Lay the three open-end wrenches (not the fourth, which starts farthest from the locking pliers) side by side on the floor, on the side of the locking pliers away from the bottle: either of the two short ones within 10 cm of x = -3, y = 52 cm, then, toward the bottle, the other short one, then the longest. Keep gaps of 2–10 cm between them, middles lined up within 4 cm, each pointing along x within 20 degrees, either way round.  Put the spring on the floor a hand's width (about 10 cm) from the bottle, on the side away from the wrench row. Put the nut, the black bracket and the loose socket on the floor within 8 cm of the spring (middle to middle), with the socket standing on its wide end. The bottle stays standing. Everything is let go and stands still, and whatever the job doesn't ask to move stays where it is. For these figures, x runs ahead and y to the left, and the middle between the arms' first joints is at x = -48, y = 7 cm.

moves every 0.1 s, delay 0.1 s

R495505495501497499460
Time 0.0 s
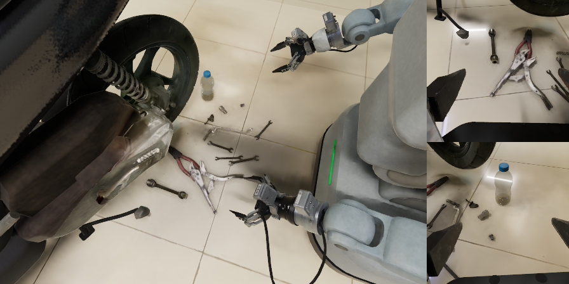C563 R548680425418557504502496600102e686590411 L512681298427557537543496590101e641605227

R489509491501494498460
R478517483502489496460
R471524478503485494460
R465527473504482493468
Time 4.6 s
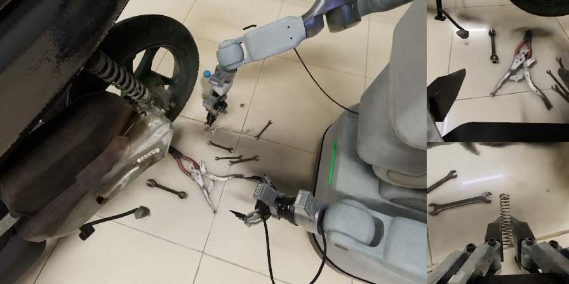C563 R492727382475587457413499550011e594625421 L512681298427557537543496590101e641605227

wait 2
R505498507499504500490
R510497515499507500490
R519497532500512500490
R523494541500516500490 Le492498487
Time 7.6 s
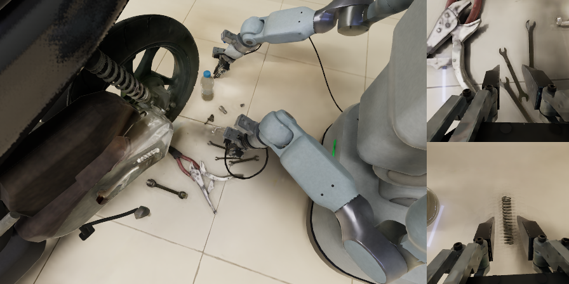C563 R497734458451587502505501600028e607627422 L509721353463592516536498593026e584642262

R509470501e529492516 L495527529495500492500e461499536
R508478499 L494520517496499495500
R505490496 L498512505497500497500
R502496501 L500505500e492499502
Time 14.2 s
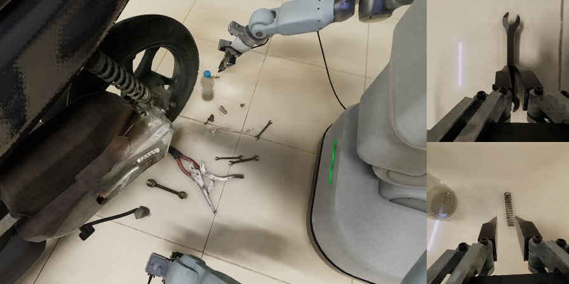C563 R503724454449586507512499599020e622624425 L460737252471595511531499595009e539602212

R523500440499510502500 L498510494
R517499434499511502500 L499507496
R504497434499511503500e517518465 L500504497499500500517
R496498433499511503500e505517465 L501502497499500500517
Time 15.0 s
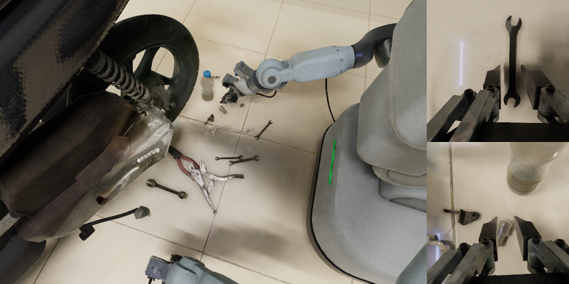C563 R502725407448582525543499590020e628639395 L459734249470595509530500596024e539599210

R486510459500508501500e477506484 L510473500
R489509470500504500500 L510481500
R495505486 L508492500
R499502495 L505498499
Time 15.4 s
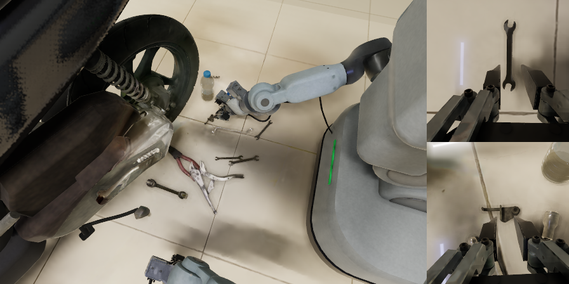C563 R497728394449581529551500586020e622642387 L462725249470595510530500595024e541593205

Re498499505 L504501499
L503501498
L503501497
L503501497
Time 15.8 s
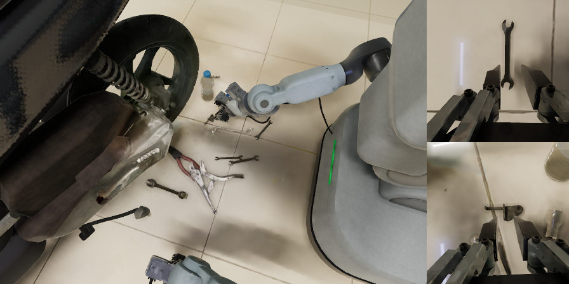C563 R497728394450581530551500586020e621642387 L462725249470595510530500595024e541592205

L502501498
hold
hold
hold
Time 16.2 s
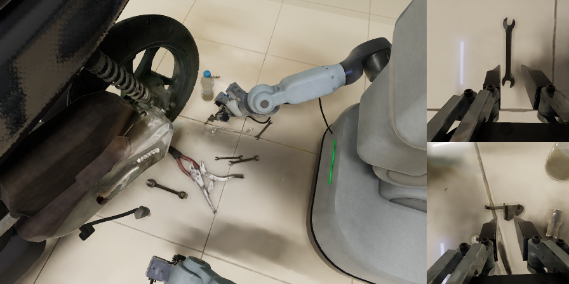C563 R497728394450581529551500586020e620642388 L463725249470595509530500595024e541592205

hold
R493507504
R485513508500501500500
R485519506
R490522503e479498510
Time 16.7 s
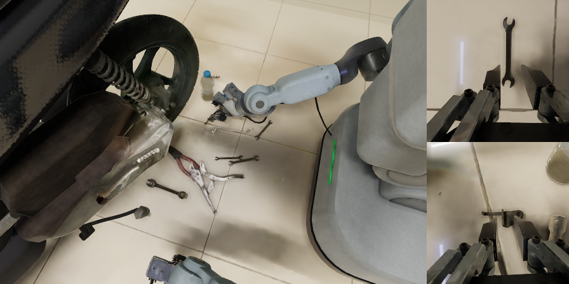C563 R492732397450581530552500586020e616641389 L463725249470595509530500595024e541592205

R497520501e484497513
R499514502
R500508499
R500506498
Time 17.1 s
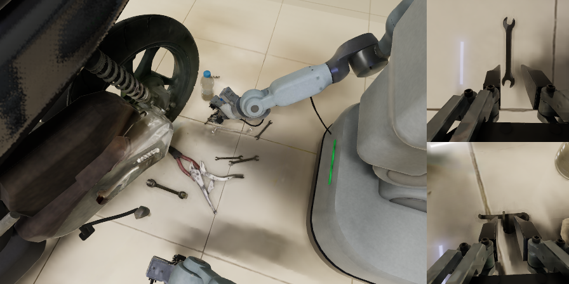C563 R492738398450581531552500586020e611641391 L463725249470595509530500595024e541592205

R499502497500500500480
R499501497500500500480e497499505
R500501497500500500489e497499506
hold
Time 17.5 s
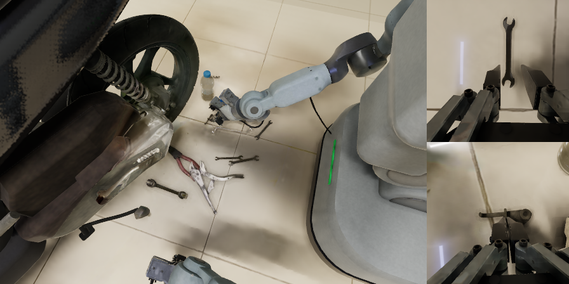C563 R492739397450581531552500585003e611641392 L463725249470595509530500595024e541592205

hold
hold
R500493500
R500485500
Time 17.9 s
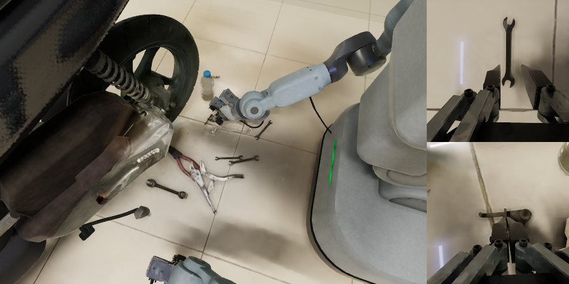C563 R492738397450581531552499586003e611641393 L463725249470595509530500595024e541592205

R505475497
R510469494
R512475491e515497513
R511482491e511496513
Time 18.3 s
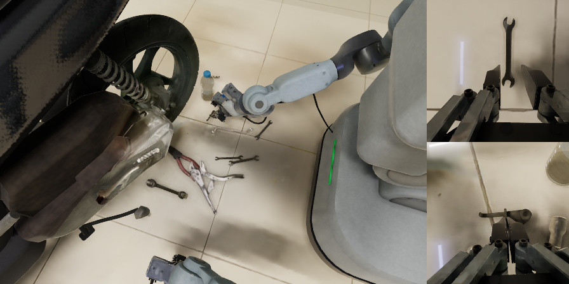C563 R495728396451581531553500585003e616640395 L463725249470595509530500595024e541592205

R506491494
R502497495
hold
hold
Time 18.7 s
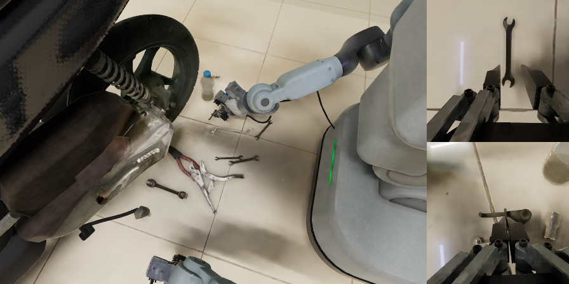C563 R496726395450581531552500585003e618639397 L463725249470595509530500595024e541592205

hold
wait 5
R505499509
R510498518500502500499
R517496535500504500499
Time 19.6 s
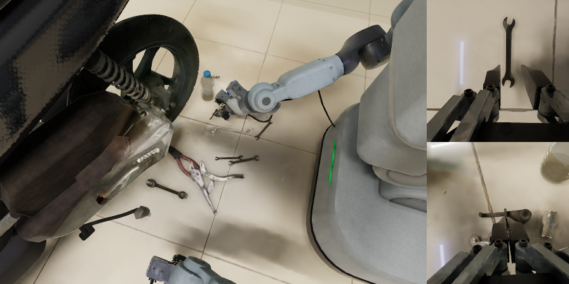C563 R500726399451581531553500585003e622638401 L463725249470595509530500595024e541592205

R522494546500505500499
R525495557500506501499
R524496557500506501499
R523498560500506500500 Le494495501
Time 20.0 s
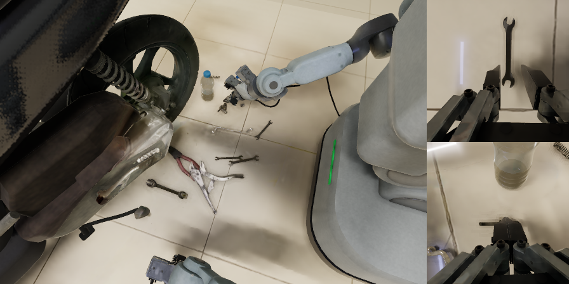C563 R509724418453581535559500581000e629634407 L463725249470595509530500595024e541592205

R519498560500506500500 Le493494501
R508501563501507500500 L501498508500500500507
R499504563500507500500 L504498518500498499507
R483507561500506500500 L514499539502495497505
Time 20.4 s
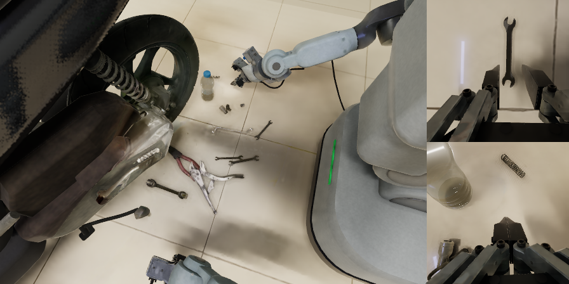C563 R515725441456581538566500575000e630631414 L463725250471595508528501596030e539592206

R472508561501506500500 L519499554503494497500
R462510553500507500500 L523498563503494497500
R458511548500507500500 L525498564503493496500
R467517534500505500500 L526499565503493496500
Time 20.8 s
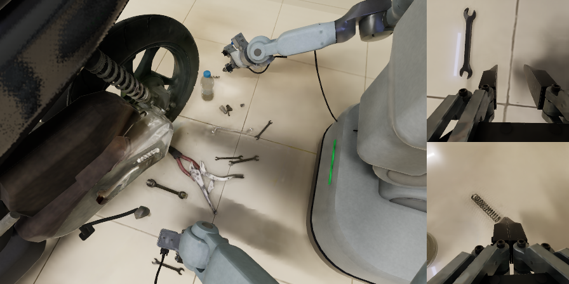C563 R500730466460581543573500569000e614630417 L473724275475597507516497599031e538600211

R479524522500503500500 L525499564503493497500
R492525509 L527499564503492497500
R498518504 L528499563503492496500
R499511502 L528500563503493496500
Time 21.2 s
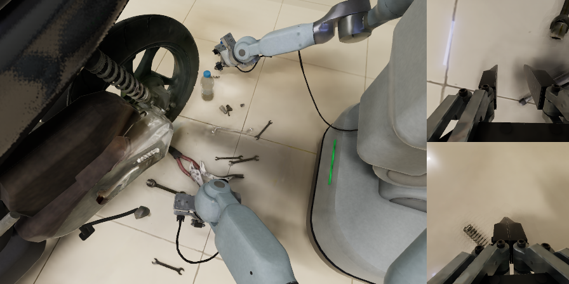C563 R497738470461581543574500567000e603630415 L484724299478597507503494600031e538611222

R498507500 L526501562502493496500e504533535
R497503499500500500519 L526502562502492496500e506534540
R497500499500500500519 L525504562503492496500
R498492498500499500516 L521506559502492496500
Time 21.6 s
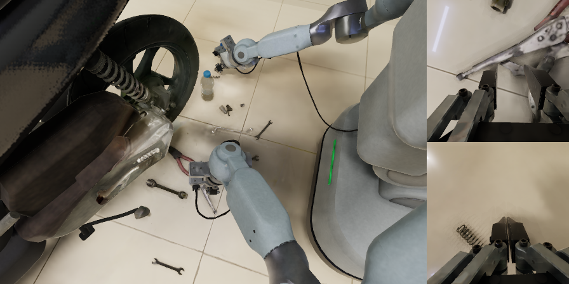C563 R497739470461581544574500567014e602630415 L493724320482598507492491599031e540622236

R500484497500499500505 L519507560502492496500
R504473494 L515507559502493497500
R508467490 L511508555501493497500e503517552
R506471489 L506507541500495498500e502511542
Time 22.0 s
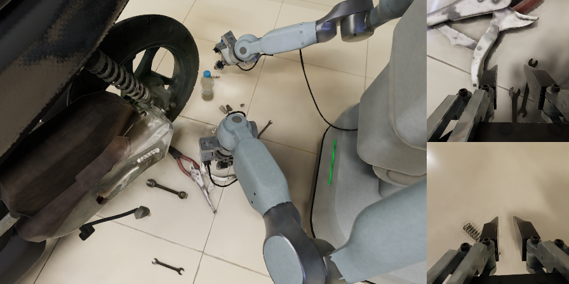C563 R499730468462581544574499567019e608630417 L501727344486599508481489598031e541630253

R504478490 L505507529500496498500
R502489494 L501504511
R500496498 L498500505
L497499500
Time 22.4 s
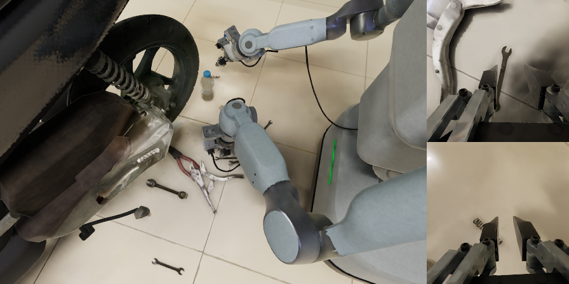C563 R500724466460581543574500568019e613630418 L503729351488599508477490597031e543632263

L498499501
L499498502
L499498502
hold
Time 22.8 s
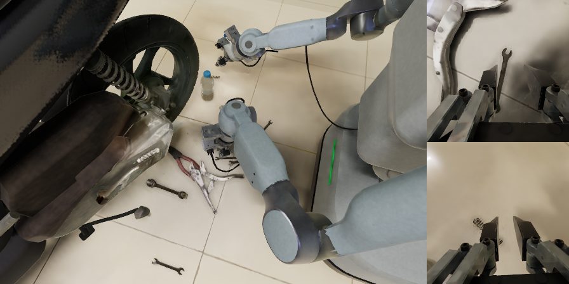C563 R500724466461581543574500568019e613630418 L502729351487599508477490597031e542632263

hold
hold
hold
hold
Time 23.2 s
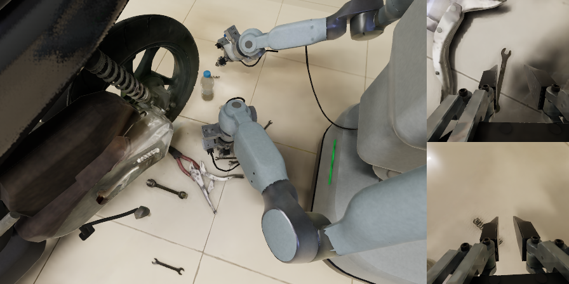C563 R500724466461581543574500568019e613630418 L502729351487599507477490597031e541632263

L506501500497505499488
L513502501495510499488
L517505503494514499491
L519508502493515499500
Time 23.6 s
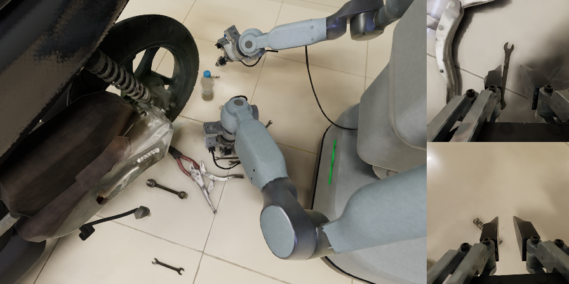C563 R500724466461581543574500568019e613630418 L507730351489599503489496599020e541631265

L512517501495508499500
L505526501e497499511
L501523498e496498507
L499516497
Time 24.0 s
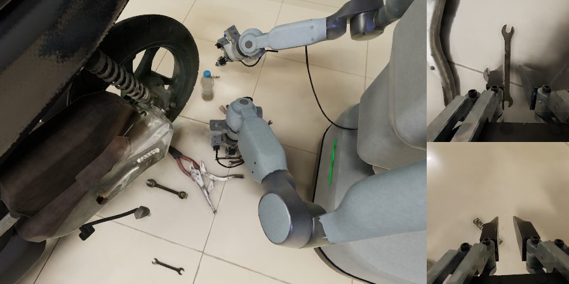C563 R500724466461581543574500568019e613630418 L510738351490599499496500600019e540631269

L500509501
L500506501
L500504500500501500481
L501503501500501500481
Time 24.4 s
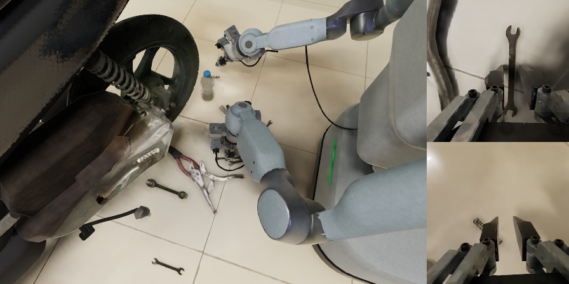C563 R500724466461581543574500568019e613630418 L510740351490599499496500600011e539631270

L501502501500500500490
L500501500500500500494e496498500
L501494500500500500494e494496497
L500488499500500500494
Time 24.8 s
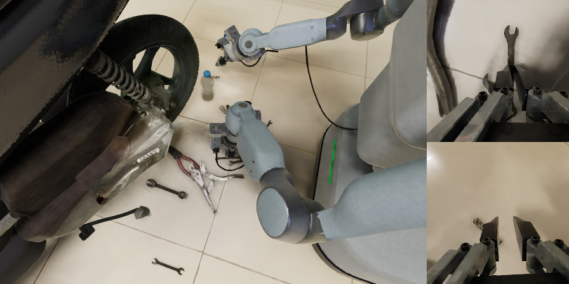C563 R500724466461581543574500568019e613630418 L510740351490599499496501600007e539631270

L501477502
L503470504
L505473505
L506479505
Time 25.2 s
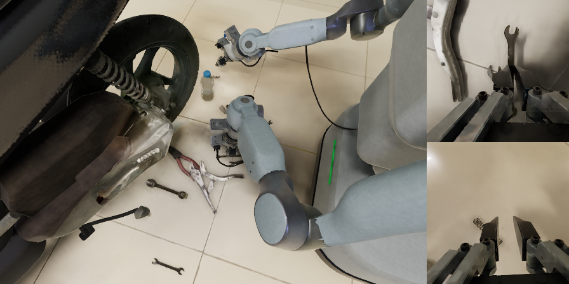C563 R500724466461581543574500568019e613630418 L511730351490599499496501600007e537629267

L504490503
L502496503e495497499
Le495497499
hold
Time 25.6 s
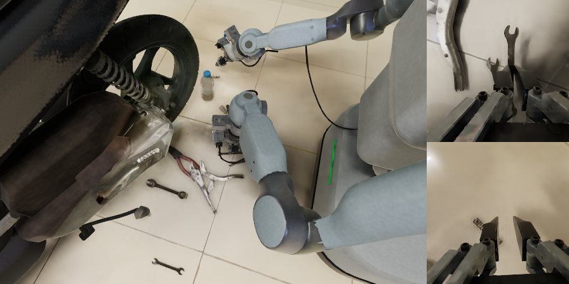C563 R500724466461581543574500568019e613630418 L512728351490599499496501600007e536629266

hold
hold
L498499492500502500494
L495498483
L488496467500503500494
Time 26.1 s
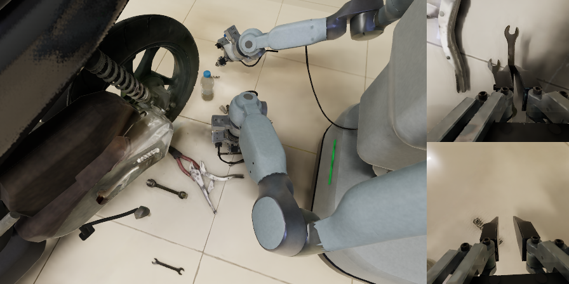C563 R500724466461581543574500568019e613630418 L511727347490599499497501600007e535627261

L484494459501505500494
L478494450500505501494
L476494449500505501494
L474494449500506500494
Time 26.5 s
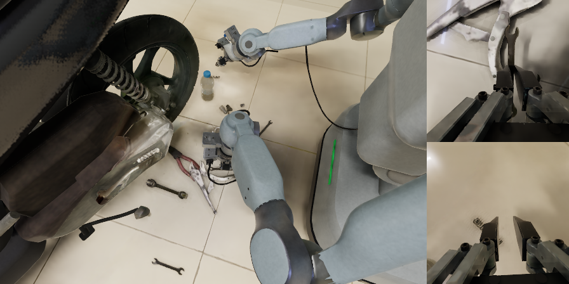C563 R500724466461581543574500568019e613630418 L502726329489599500505500600007e532621246

L472495449500506500494
Re499496506 L469496450500505500494
Re499496506 L468497450500505500494
R498499500 L465499449499505501494
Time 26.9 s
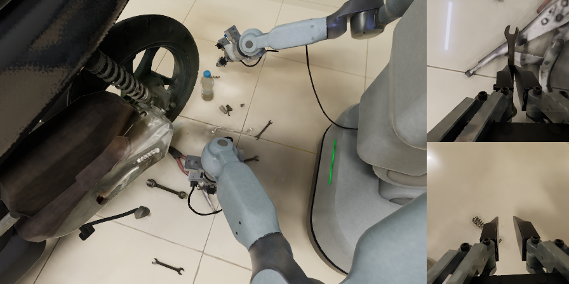C563 R501725466461581543574500568019e614630419 L490724309490600502514499599007e531613232

R498499499 L464501447499505501494
L466503448499505500494
L466505446499504500494
L467508446499504500494
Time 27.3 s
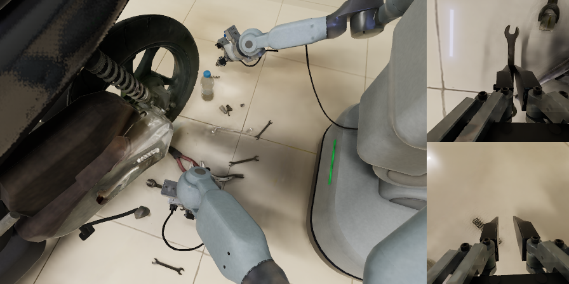C563 R500724466461581543574500568019e613629419 L476725290490599503522499597007e529605224

L468510444499504500494e490480493
L470514446499504500494e487482498
L470516445498505500494
R505500493500495499513 L482522462498502500494
